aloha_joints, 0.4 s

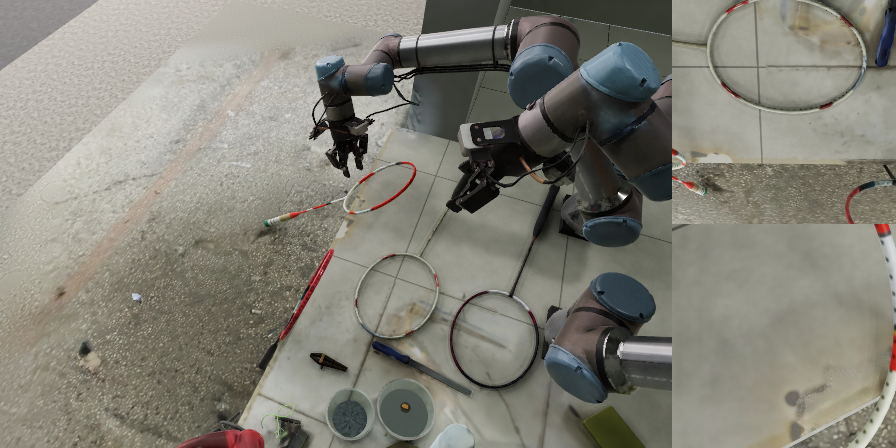R joints 88 -49 69 -92 -82 25, 670 -55 90, -29 15 -95, 46 89 0, 44. L joints 71 -127 111 -101 -83 -16, 367 254 442, 48 -2 -88, 1 100 -2, 88. Camera 357 816 1007, 24 -57 -79, -92 -39 0
[1.247, -2.222, 1.939, -1.770, -1.440, -0.278, 1.00, 1.536, -0.859, 1.203, -1.609, -1.429, 0.431, 0.51]

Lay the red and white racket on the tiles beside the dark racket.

[1.247, -2.222, 1.939, -1.770, -1.440, -0.278, 1.00, 1.583, -0.453, 0.682, -1.397, -1.513, 0.060, 0.50]
